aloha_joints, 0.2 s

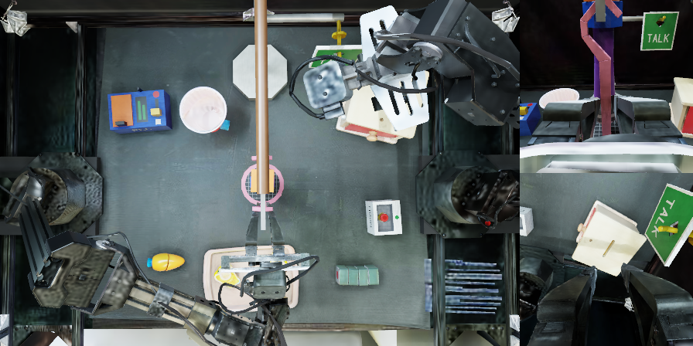R joints -29 -1 -18 -2 108 -45, 169 -178 332, 4 -4 -100, 96 28 3, 23. L joints -26 43 -28 75 114 -109, -20 -8 231, 99 2 -13, 1 -100 -2, 9. Camera 19 -3 861, 4 0 -100, 0 -100 0
[-0.452, 0.745, -0.495, 1.305, 1.989, -1.895, 0.14, -0.507, -0.009, -0.310, -0.041, 1.892, -0.783, 0.38]

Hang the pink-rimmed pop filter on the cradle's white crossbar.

[-0.449, 0.743, -0.485, 1.301, 1.988, -1.902, 0.00, -0.577, 0.070, -0.424, -0.012, 1.917, -0.724, 0.40]
